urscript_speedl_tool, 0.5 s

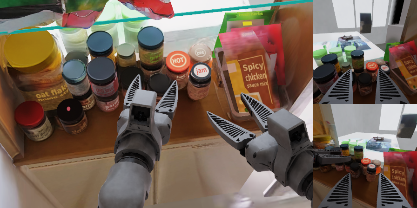R 153 721 378, -45 42 79, 86 -1 50, 77. L -1 724 439, 16 40 90, 98 0 -17, 70. Camera 903, 0 88 47, 100 0 0

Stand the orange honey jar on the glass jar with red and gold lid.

speedl(in_tool([-0.001, 0.000, -0.001, 0.00, 0.00, 0.00]), a=5) # right
rq_move(88) # right
speedl(in_tool([0.000, 0.103, 0.205, -0.43, -0.31, 0.23]), a=5) # left
rq_move(107) # left
